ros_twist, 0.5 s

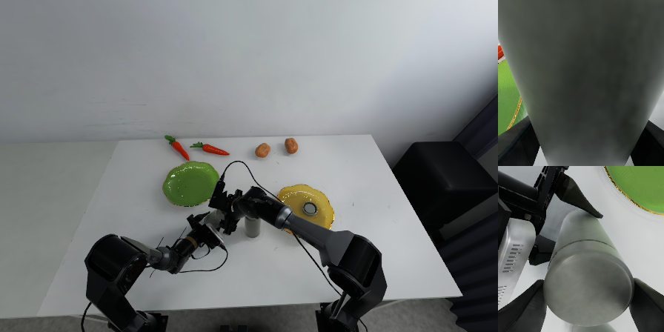R 289 41 164, 29 38 -88, 94 -29 19, 60. L 325 100 51, 78 -47 -42, -63 -61 -48, 61. Camera -69 -17 854, 64 -3 -77, -5 -100 0

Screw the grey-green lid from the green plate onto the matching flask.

right_twist: {linear: {x: -0.005, y: 0.003, z: 0.000}, angular: {x: 0.20, y: 0.28, z: -0.63}}
right_gripper: {position: 0.020}
left_twist: {linear: {x: 0.000, y: 0.000, z: 0.000}, angular: {x: 0.01, y: 0.00, z: -0.01}}
left_gripper: {position: 0.020}
